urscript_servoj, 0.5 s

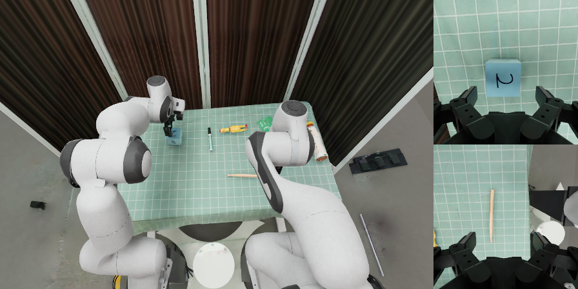R joints -1 -40 1 -155 1 114 45, 326 -251 293, -2 1 -100, -100 1 2, 85. L joints -3 22 -4 -115 1 136 41, 598 180 125, -1 -1 -100, -100 5 1, 85. Camera -89 -41 1178, 49 0 -87, -2 -100 -1
servoj([-0.0171, -0.7017, 0.0090, -2.7001, 0.0132, 1.9810, 0.7819]) # right
rq_move(0) # right
servoj([-0.0481, 0.3782, -0.0667, -2.0108, 0.0174, 2.3801, 0.7107]) # left
rq_move(0) # left

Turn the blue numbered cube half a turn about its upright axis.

servoj([-0.0634, 0.4447, -0.0555, -1.9806, 0.0438, 2.4198, 0.6872]) # left
